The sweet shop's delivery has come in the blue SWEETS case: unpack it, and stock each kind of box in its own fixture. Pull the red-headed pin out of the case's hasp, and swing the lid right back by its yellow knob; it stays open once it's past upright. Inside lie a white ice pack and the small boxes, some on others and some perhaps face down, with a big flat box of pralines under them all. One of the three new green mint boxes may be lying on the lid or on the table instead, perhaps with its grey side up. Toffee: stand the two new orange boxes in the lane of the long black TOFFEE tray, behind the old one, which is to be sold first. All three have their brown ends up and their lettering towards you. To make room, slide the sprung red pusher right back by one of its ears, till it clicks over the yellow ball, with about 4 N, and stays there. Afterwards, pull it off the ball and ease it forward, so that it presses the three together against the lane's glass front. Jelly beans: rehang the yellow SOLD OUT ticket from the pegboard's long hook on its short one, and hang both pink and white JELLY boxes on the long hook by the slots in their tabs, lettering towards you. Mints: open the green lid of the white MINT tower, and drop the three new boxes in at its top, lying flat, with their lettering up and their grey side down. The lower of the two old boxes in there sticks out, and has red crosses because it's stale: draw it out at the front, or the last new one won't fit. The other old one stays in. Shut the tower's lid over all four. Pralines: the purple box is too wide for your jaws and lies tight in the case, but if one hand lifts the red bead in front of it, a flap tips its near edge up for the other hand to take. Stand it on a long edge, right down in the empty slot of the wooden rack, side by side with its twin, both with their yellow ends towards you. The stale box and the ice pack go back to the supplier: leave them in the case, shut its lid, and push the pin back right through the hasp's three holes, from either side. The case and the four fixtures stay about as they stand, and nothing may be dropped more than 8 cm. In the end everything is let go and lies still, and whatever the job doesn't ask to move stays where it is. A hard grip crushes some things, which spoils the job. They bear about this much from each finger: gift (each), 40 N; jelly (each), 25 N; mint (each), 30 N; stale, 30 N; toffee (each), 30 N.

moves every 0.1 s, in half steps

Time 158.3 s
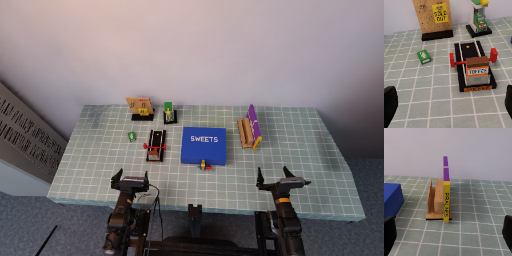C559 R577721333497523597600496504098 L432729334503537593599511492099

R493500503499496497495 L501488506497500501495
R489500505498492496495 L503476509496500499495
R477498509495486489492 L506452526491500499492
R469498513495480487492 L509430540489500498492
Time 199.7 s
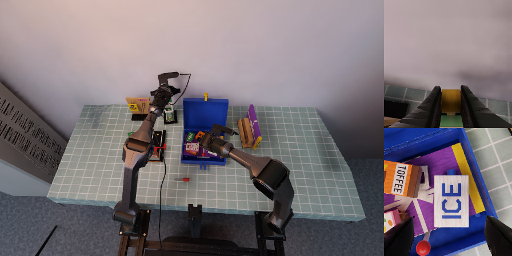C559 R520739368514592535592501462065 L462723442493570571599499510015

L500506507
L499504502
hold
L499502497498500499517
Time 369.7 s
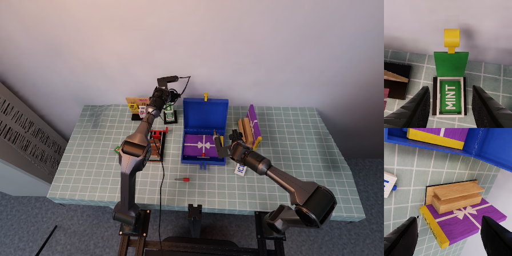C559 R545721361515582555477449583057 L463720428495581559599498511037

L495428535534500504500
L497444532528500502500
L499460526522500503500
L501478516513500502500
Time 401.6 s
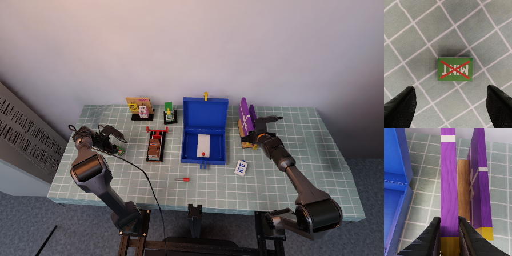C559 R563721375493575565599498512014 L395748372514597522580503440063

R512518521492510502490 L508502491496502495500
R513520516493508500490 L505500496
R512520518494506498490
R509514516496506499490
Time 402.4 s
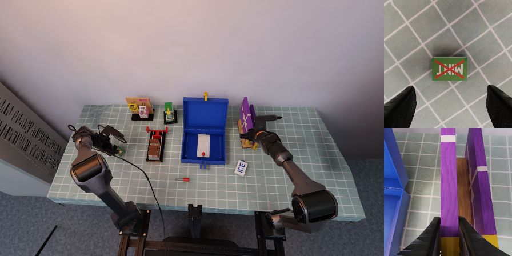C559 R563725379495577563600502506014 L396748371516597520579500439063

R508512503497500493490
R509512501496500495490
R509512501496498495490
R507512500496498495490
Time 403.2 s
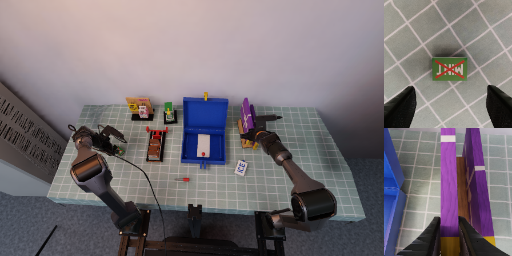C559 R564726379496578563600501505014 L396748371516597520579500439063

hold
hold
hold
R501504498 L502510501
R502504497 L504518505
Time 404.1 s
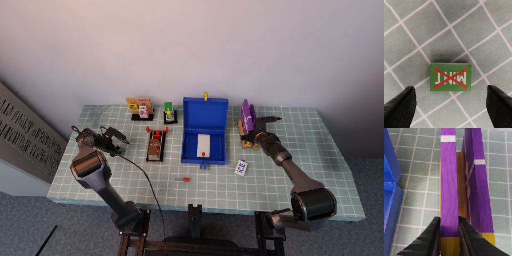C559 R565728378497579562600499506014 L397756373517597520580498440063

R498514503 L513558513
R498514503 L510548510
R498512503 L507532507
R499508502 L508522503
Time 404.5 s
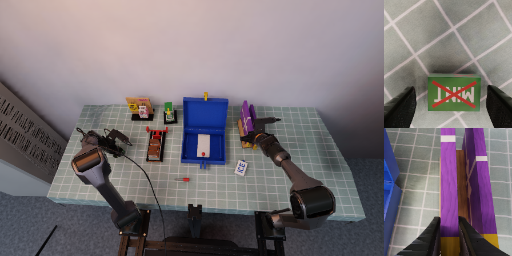C559 R565731379497578562600499506014 L397763375516597520580499440063

R499504502 L506512502
L506508499
L506506499
L506504499
L506504499
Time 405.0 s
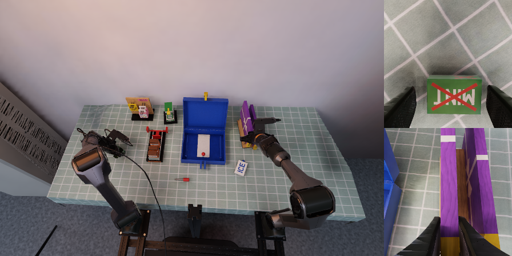C559 R565731379497578562600499506014 L398764375516597520580499440063

L506504499
L504504501501502503493
L503502499501502503493
L502500501502502501486
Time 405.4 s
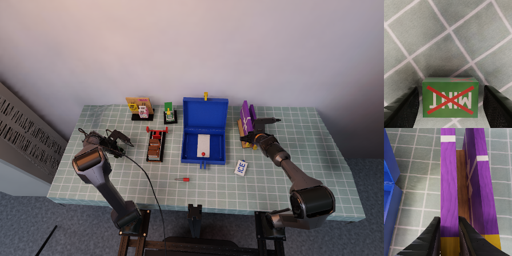C559 R565731379496578563600500506014 L398764374516597520579499439058

L500500500500500500486
L500498500500500500489
L499498502500500500495
L499498502500500500495
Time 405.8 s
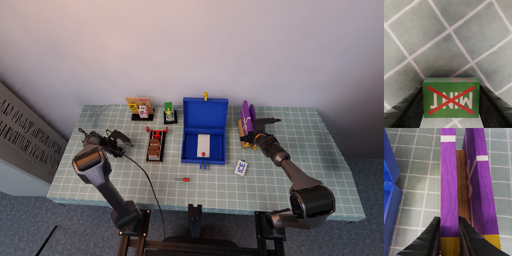C559 R565731379496578563600500506014 L398765375516597520579500439047

L499498502500500500495
L499498502500500500505
hold
L500490500
L500484500
L498468499
L498458499
L498456499
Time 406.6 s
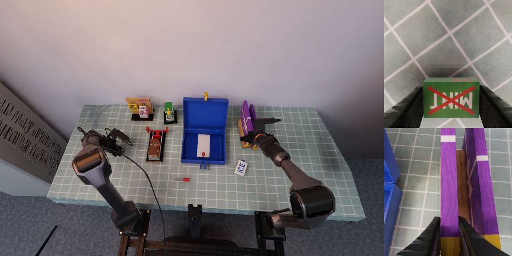C559 R565731379496578563600500506014 L398761375516597521579500439047

L498462496
L498470496
L498474496
L497476498
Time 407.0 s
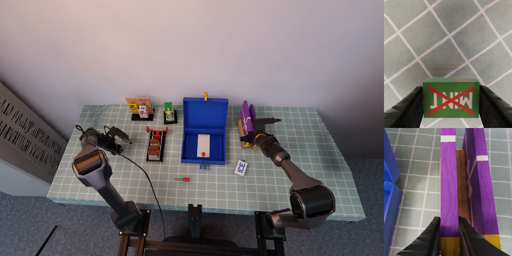C559 R565731379496578563600500506014 L399757375516597521579500438047

L497474498
L497474498
L498476496
L498484496
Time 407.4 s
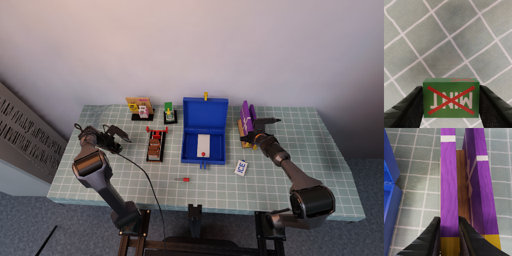C559 R565731379496578563600500506014 L399754375516597521579500438047

L495490497
L495492497
L495494497
L495494497
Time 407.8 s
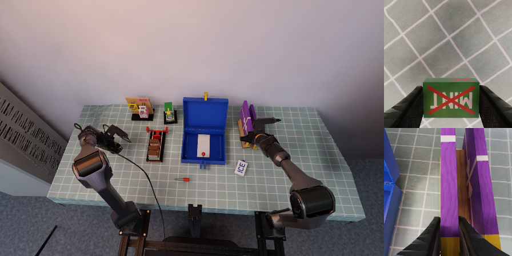C559 R565731379496578563600500506014 L399753375516597520579500438047

L497494498
L498496499
hold
hold
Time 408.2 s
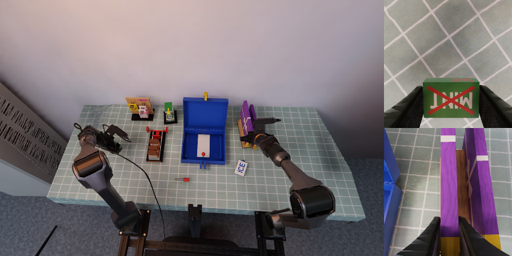C559 R565731379496578563600500506014 L399753375516597520579500438047

hold
R500504500498498499490 L512494501
R500506500 L524490500500502500500
R500514500496500499490 L550480498500506500500
R499520502493500500490 L575476496498510499500
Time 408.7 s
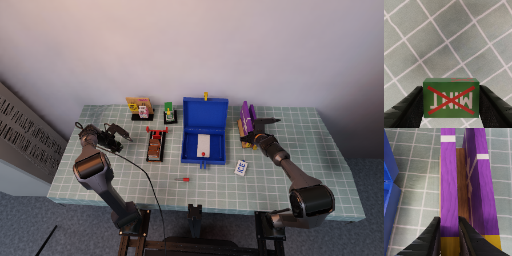C559 R565732379497578562600499506014 L400750375515596521579501438047

R499518502493500500490 L575480493498510499500
R499518502493500500490 L579482494497510498500
R499514502 L581482495497510498500
R498514503494500501490 L589480493497512498500
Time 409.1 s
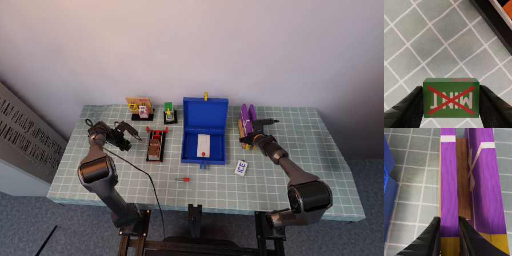C559 R565736379497581559600499506014 L412746375517596521575501434047

R499508504 L568488493498510499500
R499506504 L568490493498510499500
R498504506 L574490495497510501500
R498504506 L588486495497512501500
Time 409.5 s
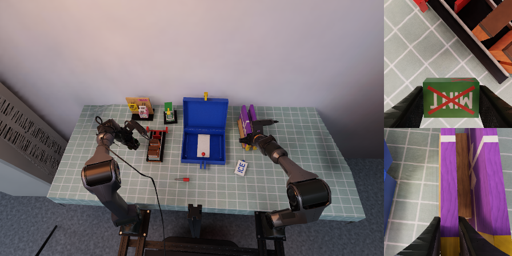C559 R565738379496582557600500506014 L425742375518596520571501430047

R498504503 L568492493496510499500
R499504502 L568494496498510499500
R500504500 L574494498498510499500
R500504500 L589492501500512500500
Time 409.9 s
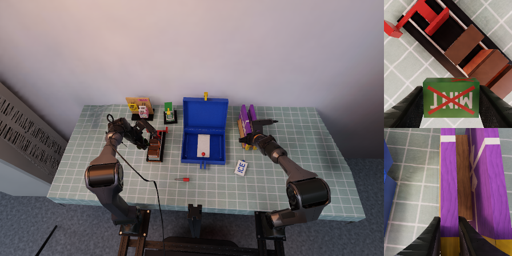C559 R565738379496582558600500507014 L437740375519597517567500426047

R498504499 L567494502500510500500
R499504497 L567496502500510500500
R499504497 L573498504500510500500
L590500503500512500500
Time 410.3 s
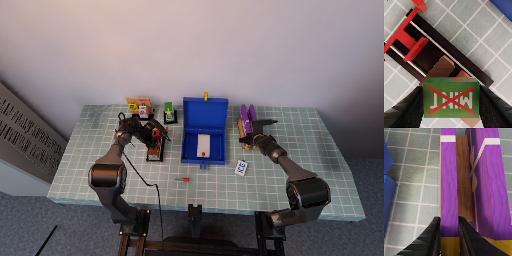C559 R565738379496581558600500507014 L449739375520597516563500422047

L568504503500510500500
R499504497496500499514 L567512505500510500500
R499504497496500499510 L573518504500510500500
R501502498497500501507 L589520505500512500500
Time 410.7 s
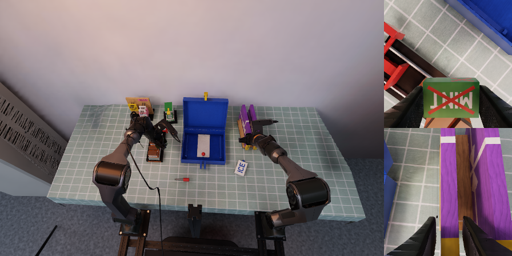C559 R565738379496582558600500506023 L460739374521597514558499418047

L568516508500508500500
L566520509503508499500
L573524511503508499500
L585528510503510499500
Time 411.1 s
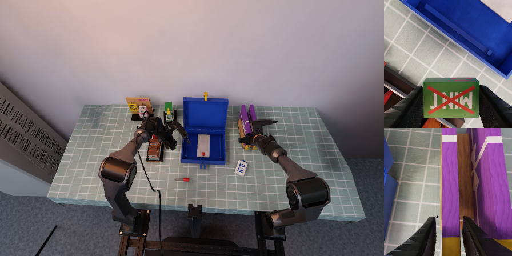C559 R564738379496582557600500507023 L471742375522597513554499416047

L566522509503508499500
R501496498 L566526506503506499500
R499490497 L572530508503508499500
R499486494 L585536507503508499500
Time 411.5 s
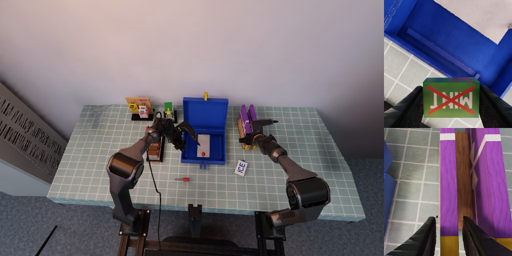C559 R565738379496583556600500506023 L480745375523597512551499414047

R499464487 L583548506503508499500
R499440480 L579558505503508499500
R497444483 L554546506
R497452483 L534548507
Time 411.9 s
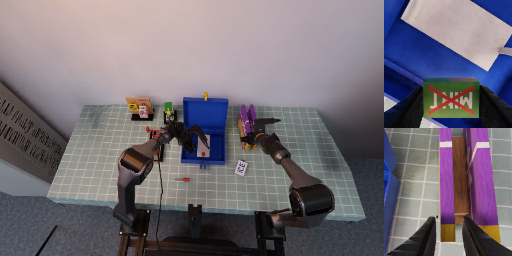C559 R565732377497583556600500506023 L492753375523597510547499412047

R496458485 L520552506
R502458494506500499500 L515554506
R507458505507502500500 L512554501
R515444520514506500500 L509542497
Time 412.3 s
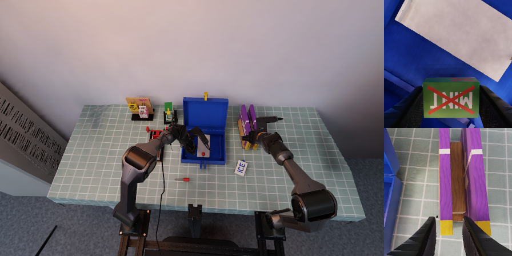C559 R566728376497582557600500505023 L493759376522597512547500412047

R526430530519508501500 L509530497
R524438526516508501500 L509520497
R527434528519508501500 L509514497
R530430530519508501500 L509512494
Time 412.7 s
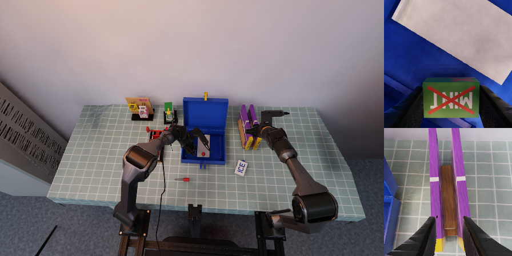C559 R570718381499577564600501500023 L493761377523597512547500412047

R523444523516506501500 L509512494
R516456516512504501500 L506512495498502499514
R510466510509502501500 L504508498500502500513
R507474505507502500500 L501504498500500500508
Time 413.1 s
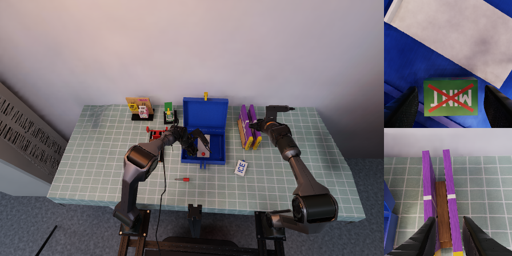C559 R573712384501574568600501498023 L494762376523597512546500411059

R503480502
R500486500 L498494499
R500486500 L496484499
R500486500 L492460497
R501488498 L488434497
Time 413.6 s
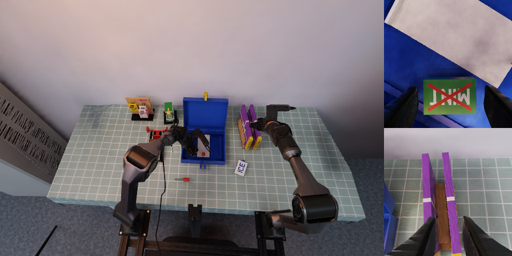C559 R573711385501573568600501497023 L494760375524596512546500411059

R501490498 L486428495
R498492499 L486434500
L498450499500496500505
L508460498500492500505
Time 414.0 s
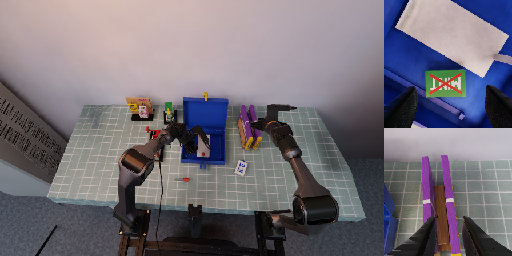C559 R573710385501572569600501497023 L495752374524596512546499411062

L532456493504486498500
L552448485505482496500
L545456487505486496500
L551458486505482496500
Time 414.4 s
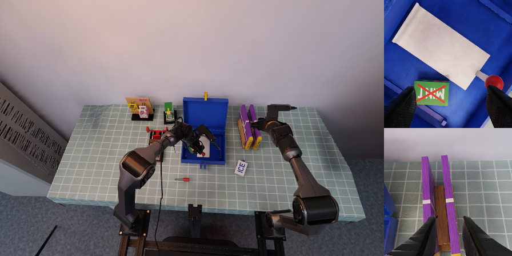C559 R573710384501572569600501497023 L501747372525596515552499415063

L556458485506480495500
L566456482506476495500
L572460479509474494500
L576464477509474494500
